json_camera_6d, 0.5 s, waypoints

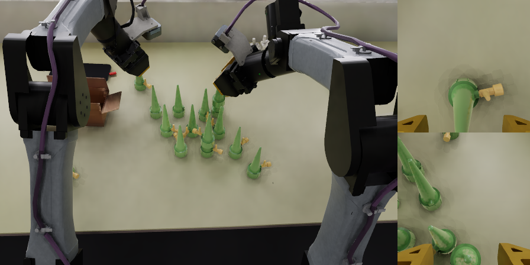R 51 -121 793, -66 9 75, 49 -70 52, 34. L -152 -165 874, 28 34 90, 65 62 -44, 41. Camera 705, 2 -58 -81
{"right": {"position": [0.051, -0.121, 0.793], "rotation": [-0.569, -0.705, -0.423, 0.489, -0.703, 0.515], "gripper": 0.034}, "left": {"position": [-0.152, -0.165, 0.874], "rotation": [0.704, -0.708, 0.050, 0.652, 0.616, -0.442], "gripper": 0.041}}

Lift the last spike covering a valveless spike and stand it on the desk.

{"right": {"position": [0.049, -0.117, 0.800], "rotation": [-0.567, -0.714, -0.410, 0.498, -0.694, 0.520], "gripper": 0.034}, "left": {"position": [-0.152, -0.167, 0.873], "rotation": [0.705, -0.707, 0.050, 0.650, 0.617, -0.444], "gripper": 0.042}}
